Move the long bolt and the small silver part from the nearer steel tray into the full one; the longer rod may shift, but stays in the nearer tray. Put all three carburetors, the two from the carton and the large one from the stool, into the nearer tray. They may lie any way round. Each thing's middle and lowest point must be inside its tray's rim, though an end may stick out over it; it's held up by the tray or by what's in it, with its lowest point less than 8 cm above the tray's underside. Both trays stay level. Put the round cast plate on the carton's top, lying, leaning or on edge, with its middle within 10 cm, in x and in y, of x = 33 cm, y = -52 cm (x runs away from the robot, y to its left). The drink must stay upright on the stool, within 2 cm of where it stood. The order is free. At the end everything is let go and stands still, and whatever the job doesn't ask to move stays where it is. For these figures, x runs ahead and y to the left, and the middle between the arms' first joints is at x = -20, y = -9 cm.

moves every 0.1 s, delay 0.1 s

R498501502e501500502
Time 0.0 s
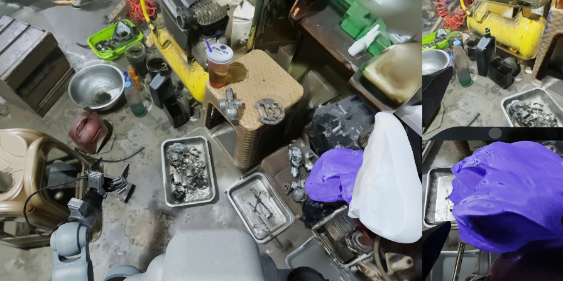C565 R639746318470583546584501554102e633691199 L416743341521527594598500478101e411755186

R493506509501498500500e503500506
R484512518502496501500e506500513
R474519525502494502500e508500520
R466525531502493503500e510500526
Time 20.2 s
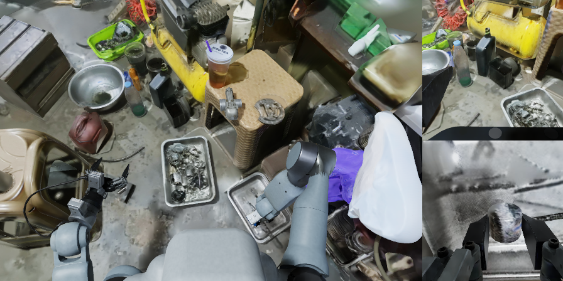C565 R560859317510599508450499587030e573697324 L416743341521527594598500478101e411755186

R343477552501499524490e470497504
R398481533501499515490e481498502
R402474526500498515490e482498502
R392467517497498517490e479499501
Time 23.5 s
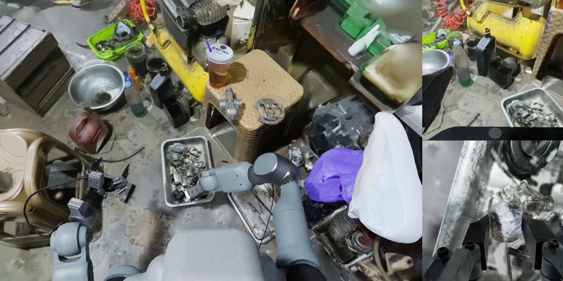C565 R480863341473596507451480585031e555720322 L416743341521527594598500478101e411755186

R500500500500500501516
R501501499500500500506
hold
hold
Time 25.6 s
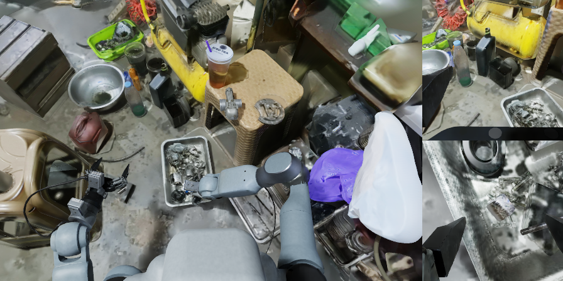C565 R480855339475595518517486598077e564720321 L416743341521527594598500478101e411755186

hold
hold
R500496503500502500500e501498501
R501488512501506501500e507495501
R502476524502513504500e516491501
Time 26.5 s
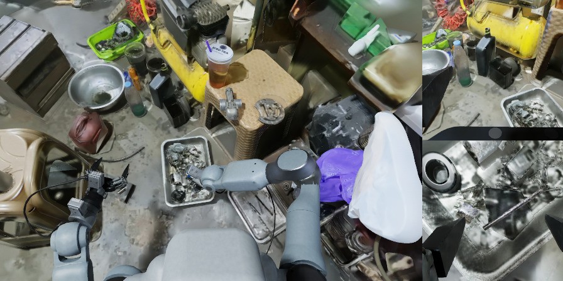C565 R486837356477593529553487584078e576713320 L416743341521527594598500478101e411755186

R527432539500527505500e539478494
R529428534500526505500e539478491
R531428526500523505500e538479489
R532431519499520504500e536481487
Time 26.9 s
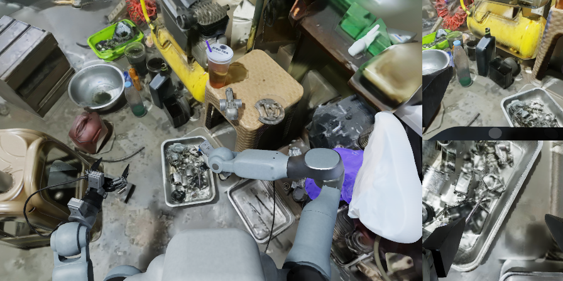C565 R500810369485592535581492558078e591705317 L416743341521527594598500478101e411755186

R531436511498517503500e532483487
R527442506499513503500e528485487
R523451502499510502500e523488488
R517463500499507501500e517491491
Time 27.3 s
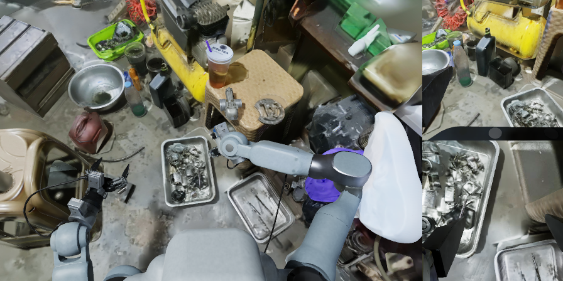C565 R512787370490593534592496539078e602699312 L416743341521527594598500478101e411755186

R509477500500503501500e510495494
R504491501e505498497
R502498500
hold
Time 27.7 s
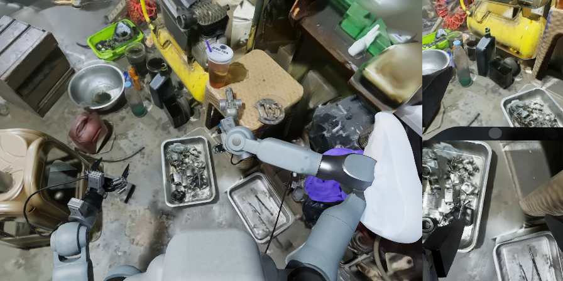C565 R514782370490593534593497537078e605697310 L416743341521527594598500478101e411755186

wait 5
R502490510501503500500e498497501
R507465530503511501500e494489504
R511435550504518502500e489479507
R512418554504521503500e486473508
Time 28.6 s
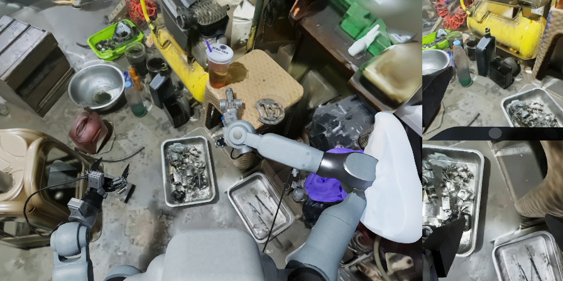C565 R518770379494593537597497524078e604694311 L416743341521527594598500478101e411755186

R510421544503519504500e486474507
R506445526502512503500e491482504
R502475512501505502500e496493502
R499495503
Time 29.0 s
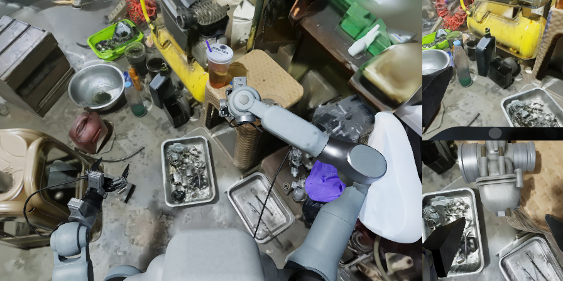C565 R521747391498591540600500505078e600687313 L416743341521527594598500478101e411755186

hold
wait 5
R499504503500499499500
R498508507500498499500
R498511508e497489500
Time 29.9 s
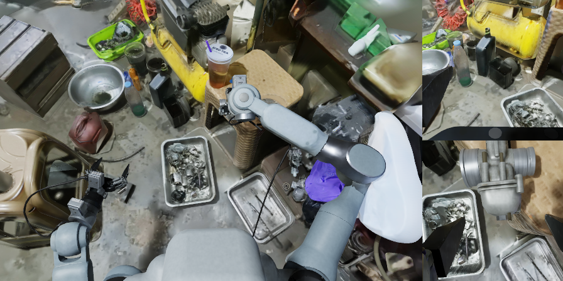C565 R521748392498592540600500507078e599686313 L416743341521527594598500478101e411755186

R499512508500499500500e498485499
R502509508
R502510507
R500512506
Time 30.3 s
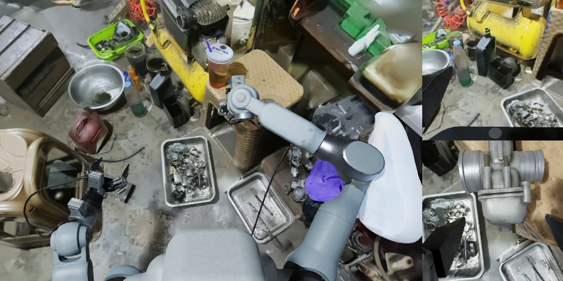C565 R520753395497591540600500508078e598683314 L416743341521527594598500478101e411755186

R499514505e497495501
R500513505e497493501
R502510506
R502506504
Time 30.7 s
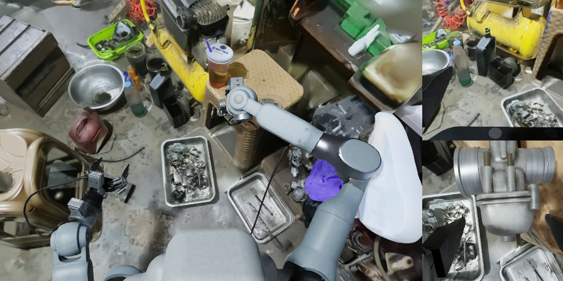C565 R520758397497592540600500508078e597683315 L416743341521527594598500478101e411755186

R500507503
R500508504
R500507503
R500503501500500500460
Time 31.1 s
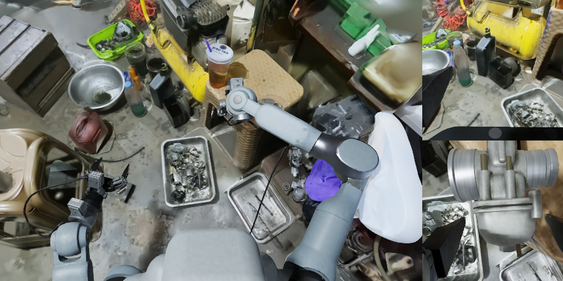C565 R520760398497592540600500508078e596684315 L416743341521527594598500478101e411755186

R500500500500500500460e500495499
R500500500500500500460e500494499
R500499501501500500460
R499499501501500500460
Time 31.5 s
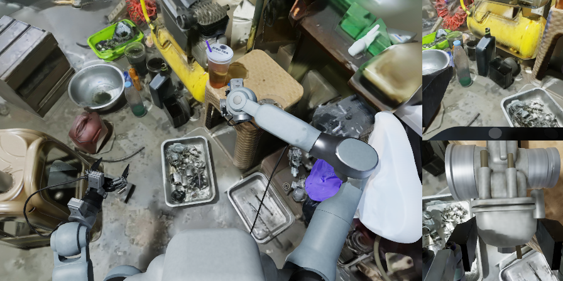C565 R520761398497592540600499508050e596683315 L416743341521527594598500478101e411755186

R499499501500500500460
hold
R500493500
R500488500
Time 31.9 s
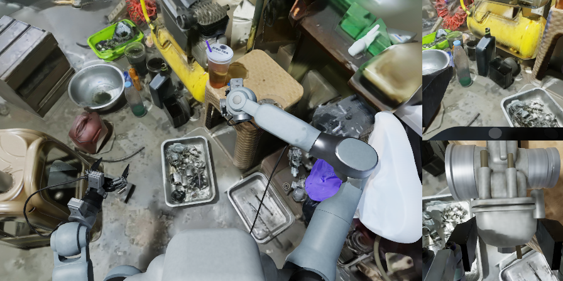C565 R520761398498592539600499508050e595683315 L416743341521527594598500478101e411755186

R500483500
R499480501
R498479501
R499480500
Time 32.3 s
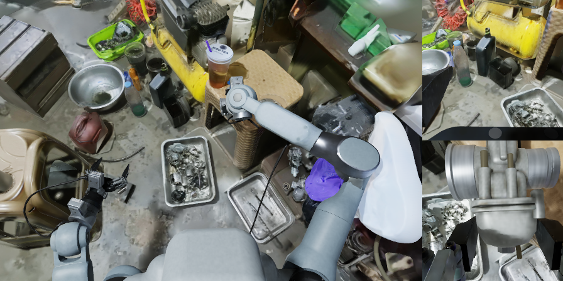C565 R520757397498592538600499508050e596681315 L416743341521527594598500478101e411755186

R500485501
R500490502
R500493502
R500494502
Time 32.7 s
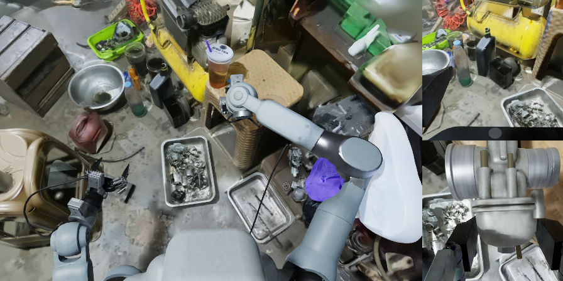C565 R520754396498592539600499508050e596680314 L416743341521527594598500478101e411755186

R500494503
R500495503
R500495502
R500496502
R500496502
R500496502
R500496502
R500496502
R501496502
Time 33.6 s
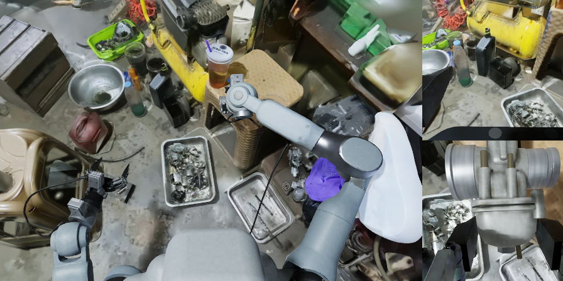C565 R520753397498592539600499508050e596679314 L416743341521527594598500478101e411755186

R500498501
hold
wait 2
R497500497501499501490e502499499
R490503488e502494498
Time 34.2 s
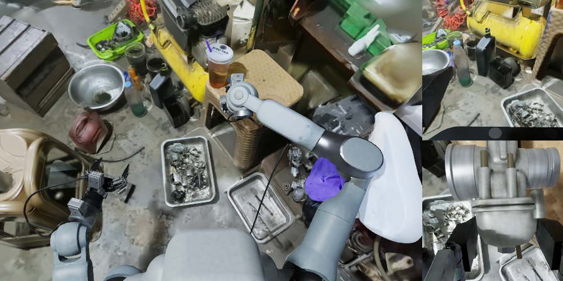C565 R520753397497591540600500508050e596678314 L416743341521527594598500478101e411755186

R483508474501497501490e502488497
R477514460502495501490e502482495
R477519447502494501490e503478493
R484524438501494501490e504476491
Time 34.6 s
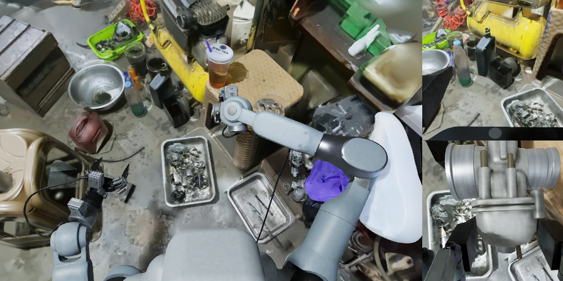C565 R510757383493590543599503512050e597673312 L416743341521527594598500478101e411755186

R490527433499494501490e504475490
R498528431498495501490e503476490
R504525434498496501490e503478490
R509522441498497501490e503482490
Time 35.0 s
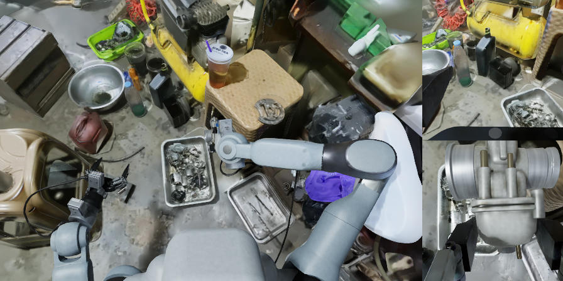C565 R507767357487590542598506518050e598664308 L416743341521527594598500478101e411755186

R509516454e502486492
R508510471e501492495
R503505488e501497498
R501502497
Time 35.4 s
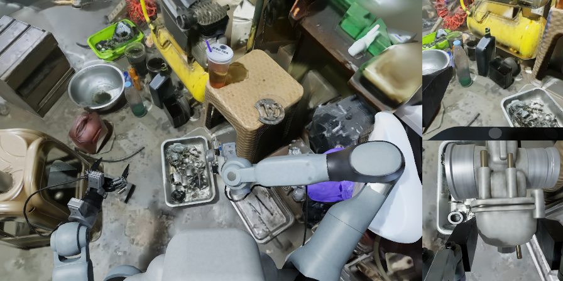C565 R509771344486590541598507519050e599660306 L416743341521527594598500478101e411755186

hold
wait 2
R504508503499502501490e502505501
R515529509499505501490e504515504
R532558514498510501490e507530508
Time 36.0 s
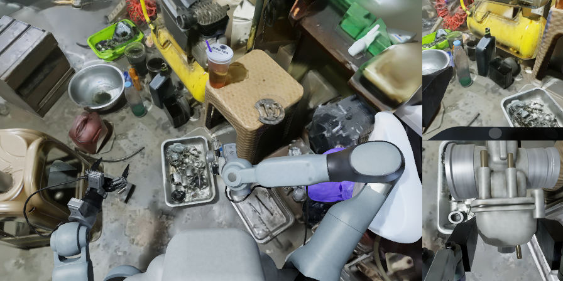C565 R510775346485590542598508517050e600664307 L416743341521527594598500478101e411755186

R552587510497514500490e510543510
R571607499497514498490e512553509
R586618480497512496490e513558505
R595619459498508494490e514560500
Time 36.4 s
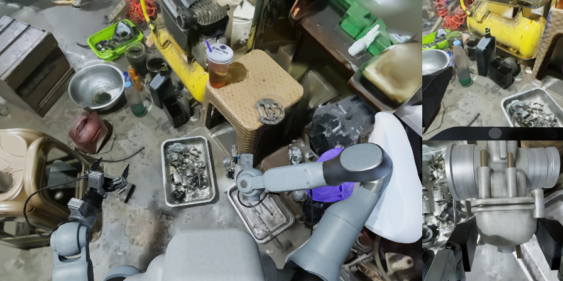C565 R534813348492589544600509500050e604679309 L416743341521527594598500478101e411755186

R561572465497504495490e508537499
R560564453496501495490e508535495
R562566448501497497490e510541492
R582574421496497493490e512546488
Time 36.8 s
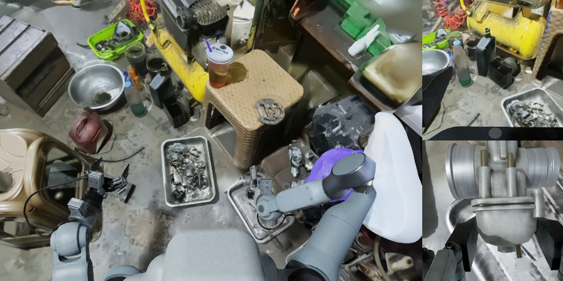C565 R559842332497589545600504499050e607696308 L416743341521527594598500478101e411755186

R563554424494495495490e509535489
R534528455497496498490e505519493
R516511482e502508497
R505503495
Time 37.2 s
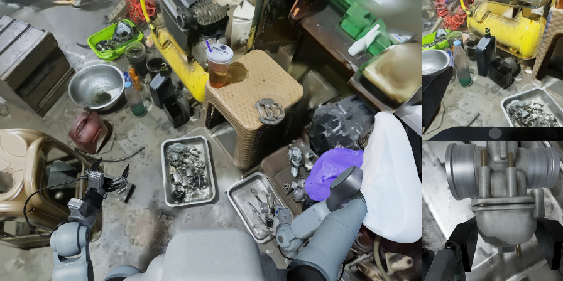C565 R575856310498592540600500504050e610707305 L416743341521527594598500478101e411755186

R502501499
R502501498
R502501498
R502501498
R502501498
R502501498
R502501498
R501501498
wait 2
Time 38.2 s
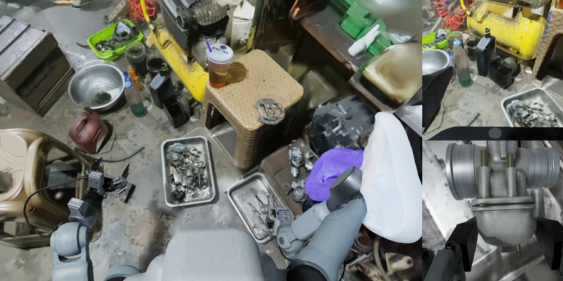C565 R575856310498592540600500504050e610708305 L416743341521527594598500478101e411755186

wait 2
R502505500
R503511499
R502514499
R501513500e505512493
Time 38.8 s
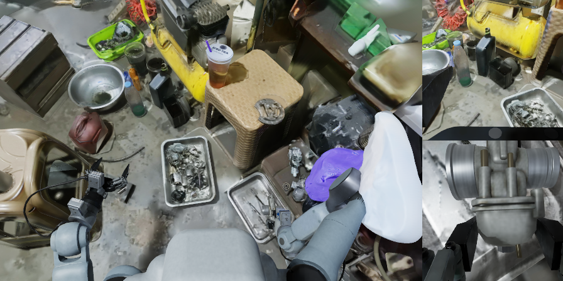C565 R577860309499592540600499504050e610710304 L416743341521527594598500478101e411755186

R500508501e507508492
R501507501
R500509502
R499508501
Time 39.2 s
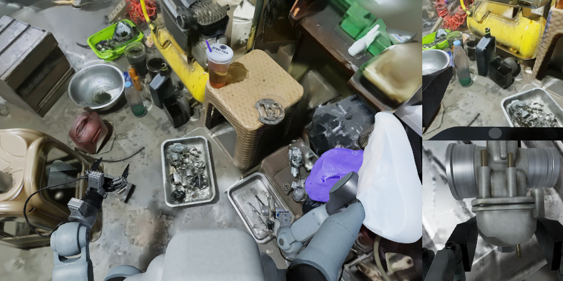C565 R577864310499592540600499504050e611713302 L416743341521527594598500478101e411755186

R498503501500500500520
R498501500500500501519
R498500500500500501517
R500500499500500500506
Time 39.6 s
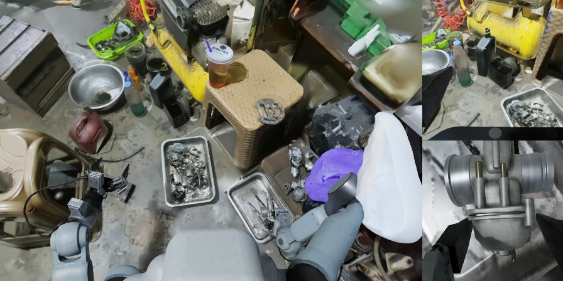C565 R576864310498591541600500504066e611714302 L416743341521527594598500478101e411755186

hold
R500501498
R500501498
R500501498
R500496497
R500491497
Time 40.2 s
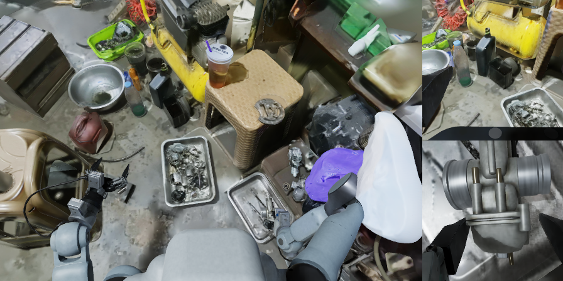C565 R576864311499591541600500504068e611713302 L416743341521527594598500478101e411755186

R500488497498500500500
R500488498497501500500
R499489500496502500509
R498490500494502500509
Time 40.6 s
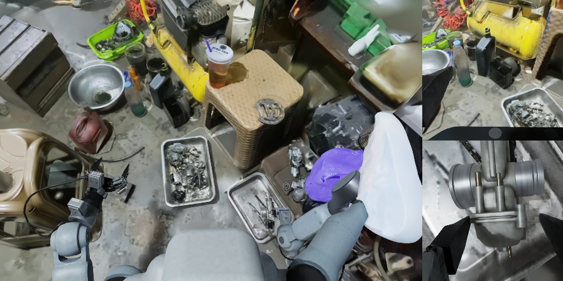C565 R577859310499593538600500502070e613708302 L416743341521527594598500478101e411755186

R497490502493502500518
R496489505492503500514
R497493504495502500509
R497496504
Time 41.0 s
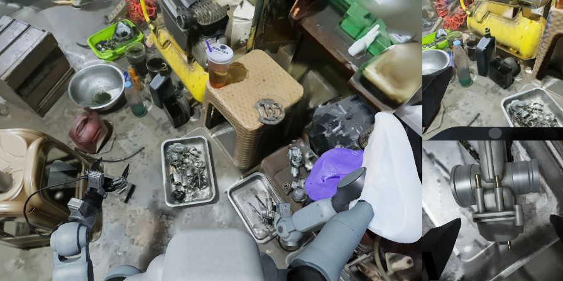C565 R576856312501596529600500499087e614703302 L416743341521527594598500478101e411755186

R499500497
R499500497
R499500498
R499500498
R499500498
R499500498
R499500498
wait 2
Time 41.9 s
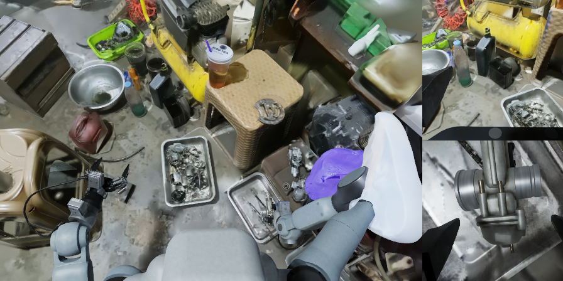C565 R576856311501596528600500499087e613702303 L416743341521527594598500478101e411755186

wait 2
R499498505500499500500e497496503
R497493520498496500500e489485511
R495484542497493500500e477469520
R497471566498493499500e467453524
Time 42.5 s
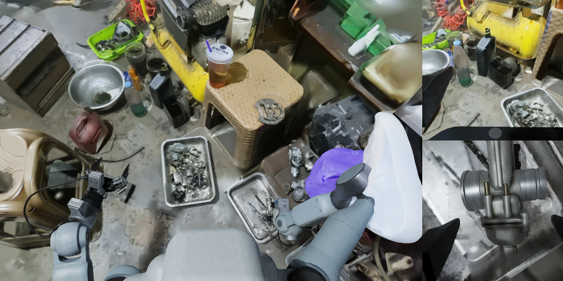C565 R574853316498597523600501504087e608695307 L416743341521527594598500478101e411755186

R500455580498494498500e460440522
R501440587499496498500e456431515
R500428588501499499500e456429506
R499425578503501500500e460435498
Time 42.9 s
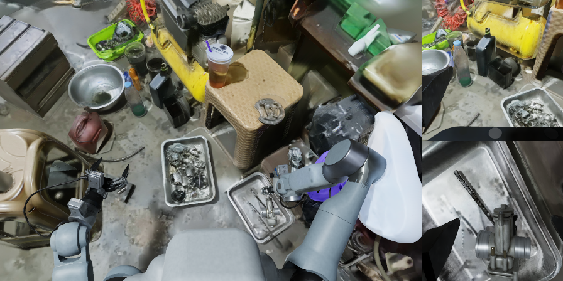C565 R573832346497598518600501508087e594672313 L416743341521527594598500478101e411755186

R499433562504501501500e469448493
R500455539e481468493
R502481518e492487497
R502496504
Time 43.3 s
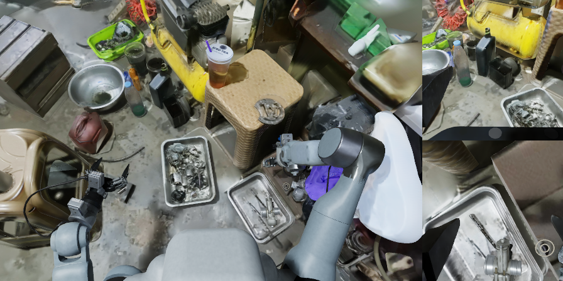C565 R572813363496598521600502508087e584657312 L416743341521527594598500478101e411755186

R502500500
hold
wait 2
R508500506499502500500e502503501
R526501519498504499500e508509502
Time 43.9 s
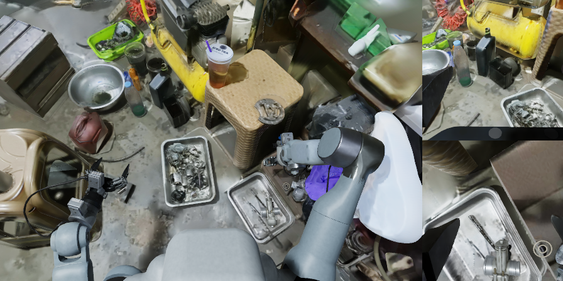C565 R573813363496598520600502507087e585657312 L416743341521527594598500478101e411755186

R549501534497507499500e515517502
R564499539496509498500e518521502
R564496535497509497500e517520501
R545495524499506498500e512514501
